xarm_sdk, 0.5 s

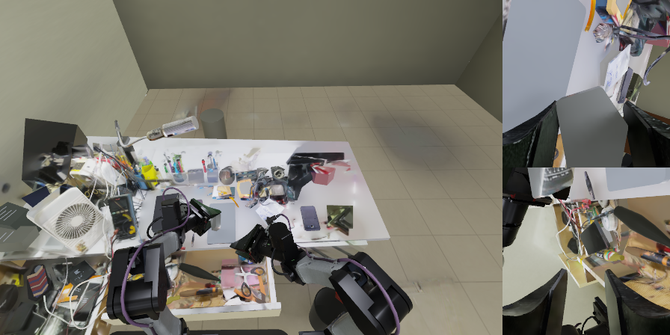R 271 64 106, 50 78 -39, -15 -37 -92, 35. L 403 156 91, 71 -50 -49, 27 -46 85, 59. Camera -88 14 886, 69 -1 -73, -3 -100 -1
right.set_servo_cartesian([270.6, 64.2, 106.3, -113.0, -4.0, -30.9])
right.set_gripper_position(341)
left.set_servo_cartesian([403.1, 155.7, 91.0, 120.3, -11.1, 48.8])
left.set_gripper_position(576)

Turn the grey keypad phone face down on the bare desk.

right.set_servo_cartesian([233.8, -1.3, 82.0, -122.6, -19.4, -30.5])
right.set_gripper_position(328)
left.set_servo_cartesian([411.5, 126.8, 89.8, 130.5, -27.3, 42.0])
left.set_gripper_position(176)
